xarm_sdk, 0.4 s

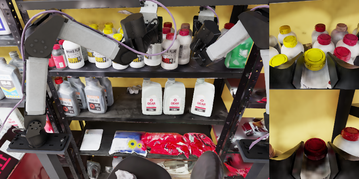R 492 -254 153, 88 -37 31, -39 -92 1, 47. L 370 -7 181, 95 -25 16, -26 -97 -2, 47. Camera -411 2 450, 80 9 -59, 8 -100 -4
right.set_servo_cartesian([492.0, -253.6, 152.8, 1.8, -72.1, 155.3])
right.set_gripper_position(454)
left.set_servo_cartesian([369.6, -6.8, 180.9, -6.0, -80.8, 171.1])
left.set_gripper_position(455)

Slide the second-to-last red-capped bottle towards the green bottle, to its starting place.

right.set_servo_cartesian([460.5, -266.4, 168.2, -5.8, -71.9, 158.9])
right.set_gripper_position(297)
left.set_servo_cartesian([365.6, -3.9, 207.1, 14.3, -77.7, 172.8])
left.set_gripper_position(296)
